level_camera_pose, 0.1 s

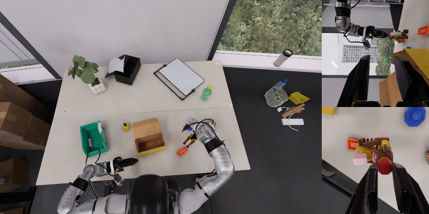R 182 846 234, -14 99 7, 72 5 70, 17. L -118 799 102, 96 0 26, 1 100 -2, 30. Camera 1002, 0 90 43, 100 0 0
R545711309486599507572505570017 L470700276596500526501600498030

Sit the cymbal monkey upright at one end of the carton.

R538700309476596514559503580000
